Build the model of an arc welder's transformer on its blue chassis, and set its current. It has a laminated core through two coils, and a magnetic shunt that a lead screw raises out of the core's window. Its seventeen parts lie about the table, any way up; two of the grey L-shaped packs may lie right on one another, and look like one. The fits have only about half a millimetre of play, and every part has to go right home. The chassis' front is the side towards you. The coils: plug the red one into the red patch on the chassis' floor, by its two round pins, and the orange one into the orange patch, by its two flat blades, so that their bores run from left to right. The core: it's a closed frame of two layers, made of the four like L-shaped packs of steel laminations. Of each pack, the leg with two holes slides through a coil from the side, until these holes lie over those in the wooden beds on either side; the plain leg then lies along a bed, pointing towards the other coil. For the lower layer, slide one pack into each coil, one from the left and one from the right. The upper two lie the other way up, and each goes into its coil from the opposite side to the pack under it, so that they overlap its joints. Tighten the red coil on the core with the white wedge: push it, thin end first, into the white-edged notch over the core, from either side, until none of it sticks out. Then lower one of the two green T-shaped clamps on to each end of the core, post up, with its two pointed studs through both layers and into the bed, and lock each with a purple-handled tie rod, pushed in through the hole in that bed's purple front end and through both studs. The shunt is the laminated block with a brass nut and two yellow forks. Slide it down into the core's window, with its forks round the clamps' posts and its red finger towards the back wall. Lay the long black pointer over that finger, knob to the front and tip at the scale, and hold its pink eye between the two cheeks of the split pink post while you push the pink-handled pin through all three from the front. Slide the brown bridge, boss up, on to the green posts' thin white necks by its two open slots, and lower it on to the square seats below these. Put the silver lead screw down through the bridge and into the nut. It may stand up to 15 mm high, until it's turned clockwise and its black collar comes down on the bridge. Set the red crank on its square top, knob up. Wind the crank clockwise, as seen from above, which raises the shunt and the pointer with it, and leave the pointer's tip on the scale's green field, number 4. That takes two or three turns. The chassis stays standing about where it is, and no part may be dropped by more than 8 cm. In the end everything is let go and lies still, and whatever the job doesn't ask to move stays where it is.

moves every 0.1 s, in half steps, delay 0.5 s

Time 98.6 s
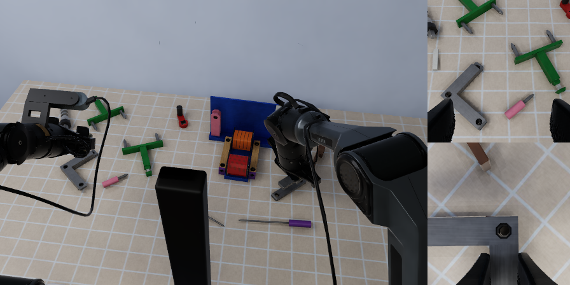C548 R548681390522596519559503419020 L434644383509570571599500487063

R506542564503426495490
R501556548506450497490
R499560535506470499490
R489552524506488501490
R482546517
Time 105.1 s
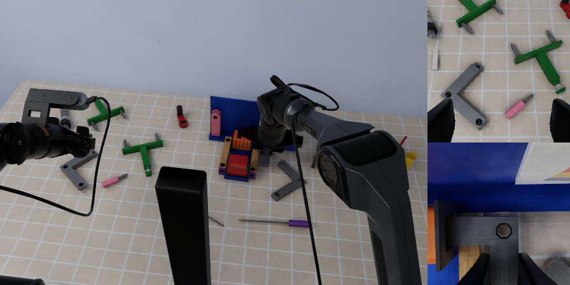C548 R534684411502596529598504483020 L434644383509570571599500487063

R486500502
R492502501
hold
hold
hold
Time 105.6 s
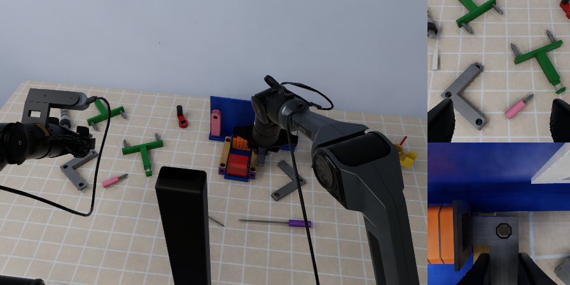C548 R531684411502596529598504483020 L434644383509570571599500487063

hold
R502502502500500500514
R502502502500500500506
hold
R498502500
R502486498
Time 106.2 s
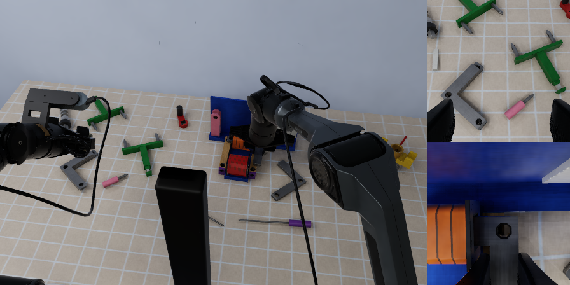C548 R529684412502596529598503483020 L434644383509570571599500487063

R504466497
R524472496
R542482496497500496500
R560496495495500495500
R570508491493502491500
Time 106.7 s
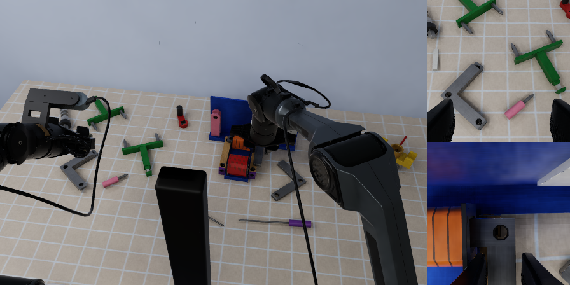C548 R530684412503596529598503482026 L434644383509570571599500487063

R549520491495500493500
R527526492495500495500
R507528495
R498528498
R498526498
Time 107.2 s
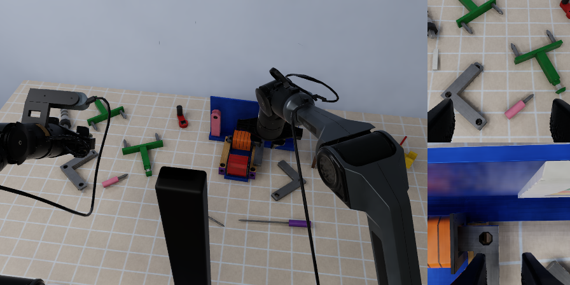C548 R535680413503595531598503482026 L434644383509570571599500487063

R501522496
R503514495
R503510495
R503512495
R503512495
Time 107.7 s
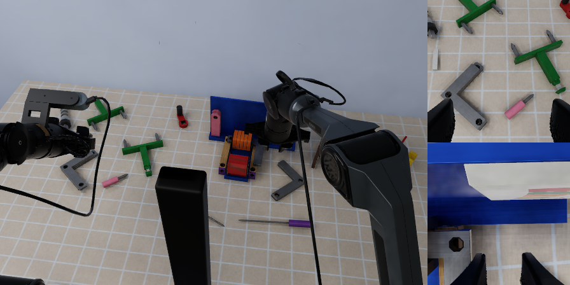C548 R538683413505595529598500482026 L434644383509570571599500487063

R503510495
R503508495
R502504498
hold
hold
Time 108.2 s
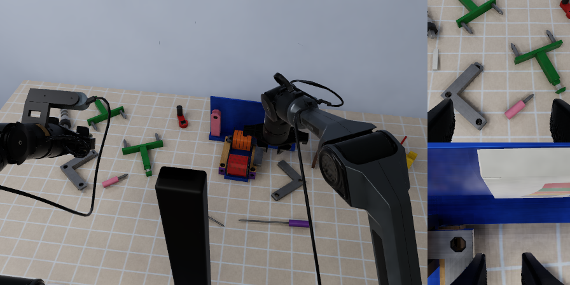C548 R538684413505596529598500483026 L434644383509570571599500487063

hold
R492500503
R484500504
R477498506
R475494506
R480494501
R486496498
R491496497
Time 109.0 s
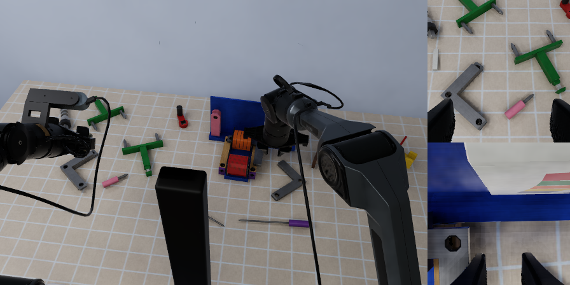C548 R538686412506596528598499482026 L434644383509570571599500487063

R494498499
R494498499
R495498497
R498498498
hold
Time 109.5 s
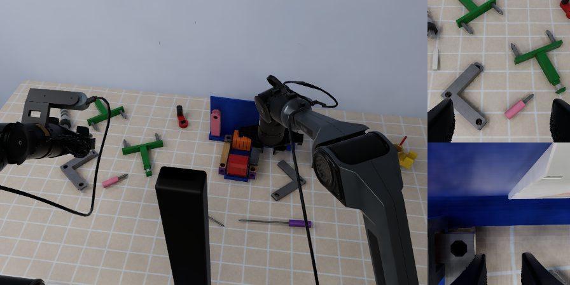C548 R535686413506596529598499482026 L434644383509570571599500487063

hold
hold
hold
R510480498 L487504518486512514476
R520460497 L471506539472524527476
R532428495502500502500 L455530562455546535488
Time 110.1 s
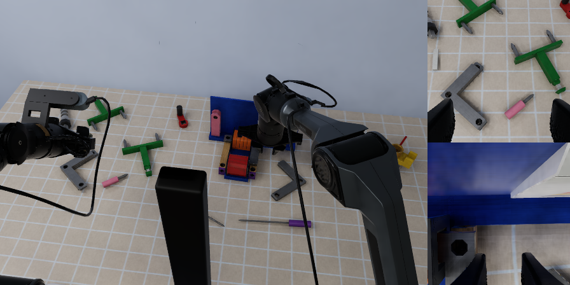C548 R535686413506596528598499482026 L434644383509570571599500487063

R540398496506500501500 L444556573445562535500
R567376486510500502500 L440588574447578522500
R589368472514500502500 L440608570451584509500
R606372454518500501500 L459614553467570499500
R613382442520500501500 L477616536479554493500
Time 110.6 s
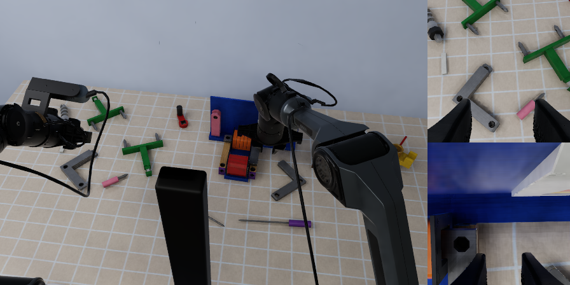C548 R535683413506596528598499482026 L431643388507576565598508480040

R611396431524500500500 L499596522489530494500
R610404423528500500500 L513574516495514495500
R607420407532500497500 L512538512
R604430397534502495500 L509516507
R598450384535504491500 L510504498
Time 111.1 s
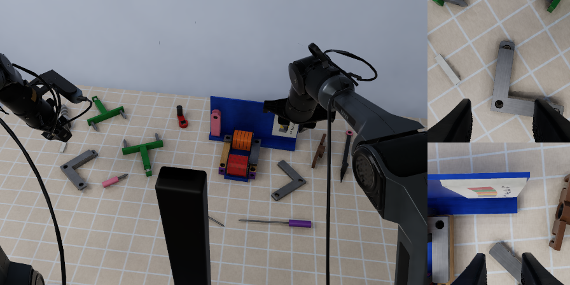C548 R549659407504593535598502482026 L418664404519594529575505434040

R593466377537504488500 L510502497
R577488379536506486500 L509502495
R566504387534506485500 L509502495
R546516416526506486500 L507502495
R535520440520506487500 L504502497
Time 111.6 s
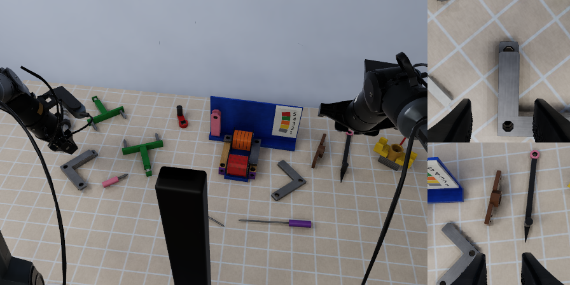C548 R570641387505586551598505481026 L418676407524594524569501428040

R520512471515504492500
R515502490509502495500
R510494500507500495500
R510492502505500495500
R509494503506500497500
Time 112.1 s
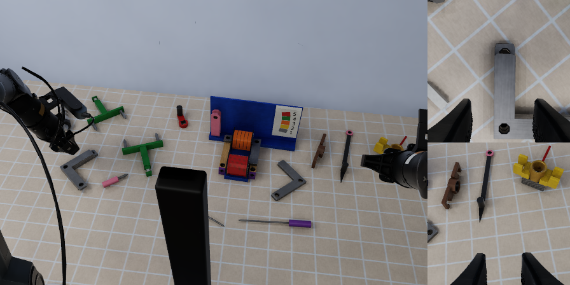C548 R583641363513574566598502478026 L419676406525594524569500428040

R508494501506500497500
R504496501
hold
hold
hold
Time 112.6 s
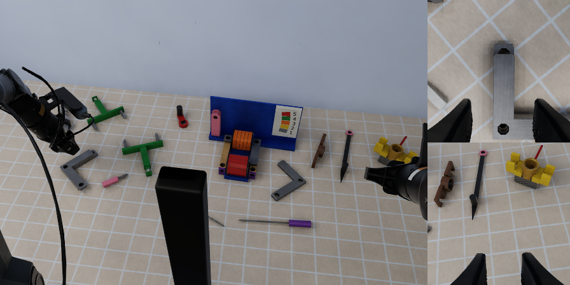C548 R585643361515571569597501477026 L419676406525594524569500428040

hold
L507516503
L511534508
L514548512
L514552514
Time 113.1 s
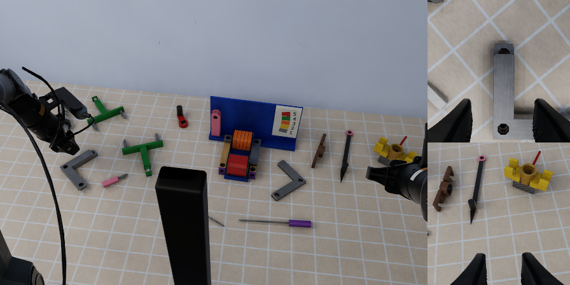C548 R585642361516569570597500478026 L419676406525594524569500428040

L512544512
L510536511
L507532509
L505530509
L503520508
L501510504
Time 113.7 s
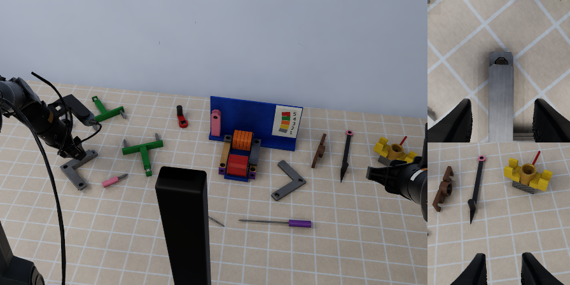C548 R585642361516569570597500477026 L421684408525594523569500427040

L500504502
hold
hold
L500502500500502500468
L500502500500502500468
